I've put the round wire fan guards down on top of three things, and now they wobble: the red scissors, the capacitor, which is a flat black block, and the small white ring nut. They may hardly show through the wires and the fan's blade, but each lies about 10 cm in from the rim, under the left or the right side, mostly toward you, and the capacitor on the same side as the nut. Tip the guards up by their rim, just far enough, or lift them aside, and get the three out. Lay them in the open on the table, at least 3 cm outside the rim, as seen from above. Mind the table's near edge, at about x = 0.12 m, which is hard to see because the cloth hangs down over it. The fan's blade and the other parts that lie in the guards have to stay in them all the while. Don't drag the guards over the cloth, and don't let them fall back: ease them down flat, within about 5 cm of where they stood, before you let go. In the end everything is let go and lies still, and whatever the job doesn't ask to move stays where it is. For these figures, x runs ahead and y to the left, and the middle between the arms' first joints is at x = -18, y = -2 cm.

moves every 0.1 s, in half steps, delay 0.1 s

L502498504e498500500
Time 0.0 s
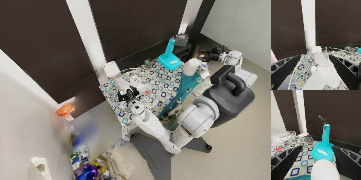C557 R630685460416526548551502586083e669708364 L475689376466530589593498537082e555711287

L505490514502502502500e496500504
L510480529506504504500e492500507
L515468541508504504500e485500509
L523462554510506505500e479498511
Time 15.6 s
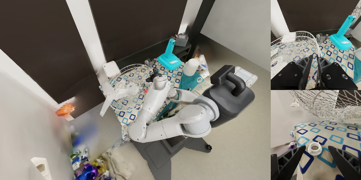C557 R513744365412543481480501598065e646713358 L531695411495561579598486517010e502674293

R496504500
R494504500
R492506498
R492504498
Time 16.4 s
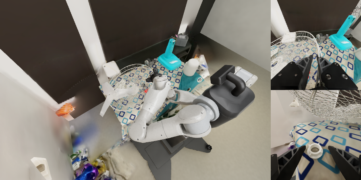C557 R511746364412543481480501598065e644713358 L531695411495561579598486517010e502674293

R494506498
R494504498
R494504500
R496502500
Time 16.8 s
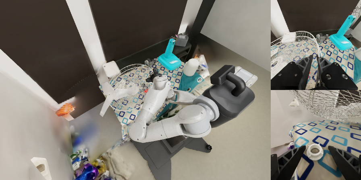C557 R509747364412543481480501598065e643712358 L531695411495561579598486517010e502674293

hold
hold
hold
R500500498502500500460
R500500496500500500460
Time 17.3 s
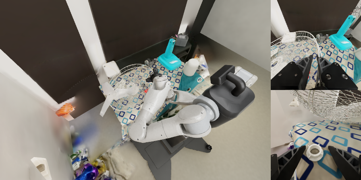C557 R509747364412543482480500598058e642712358 L531695411495561579598486517010e502674293

R502500494500498500460
R502500494500500500460
R502500496500500500460
R502502496500500500460
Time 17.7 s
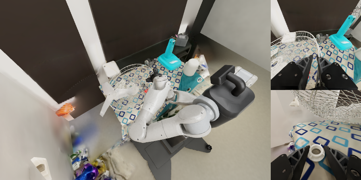C557 R509747363412543482480500598041e642712358 L531695411495561579598486517010e502674293

R508494504
R515488511
R521486517
R521486519
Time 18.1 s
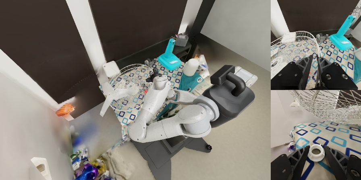C557 R510745364412543481479500598041e644712358 L531695411495561579598486517010e502674293

R517488515
R519492517
R521494517
R523494521
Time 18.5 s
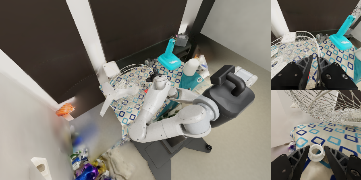C557 R514742367412543481479500598041e647712360 L531695411495561579598486517010e502674293

R523492519
R525494522
R525494522
R519496517
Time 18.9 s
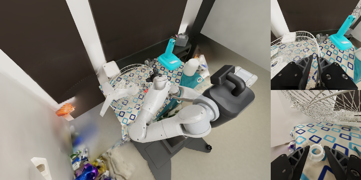C557 R518740371412543481479500598041e650712361 L531695411495561579598486517010e502674293

R519498517500504498490
R523500519
R525502522
R525502522
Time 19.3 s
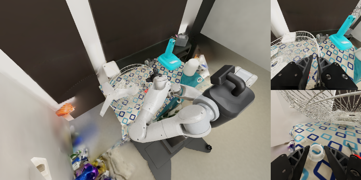C557 R522739375412543483481500598041e654712362 L531695411495561579598486517010e502674293

R523502521500502500490
R523502521
R525502522498502500490
R521500519
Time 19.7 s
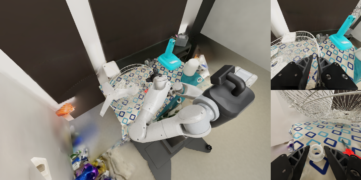C557 R526739379411543483481500598041e657711363 L531695411495561579598486517010e502674293

R521500519500502500490
R523500519
R525502522500504500490
R523502521
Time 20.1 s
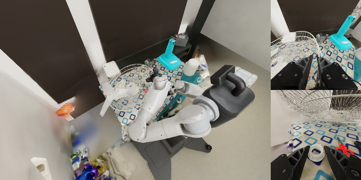C557 R530739382411543484482500598041e661711364 L531695411495561579598486517010e502674293

R523502519
R525500522
R525500522500502498490
R521500519
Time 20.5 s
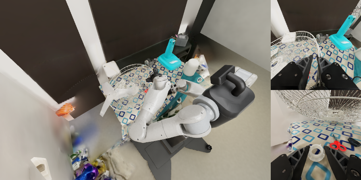C557 R535739386411543485484500599041e664710364 L531695411495561579598486517010e502674293

R521502517
R523502519500502500490
R525502522
R525502522500502500490
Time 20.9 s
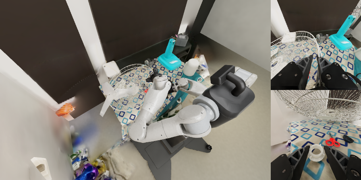C557 R539739390411543486485500599041e667709365 L531695411495561579598486517010e502674293

R525500522
R525500522500504500490
R525500522
R521502517
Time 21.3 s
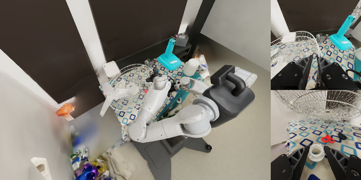C557 R543739394410543487486500599041e670708366 L531695411495561579598486517010e502674293

R521502519
R523502519
R525502522500502498490
R525502522
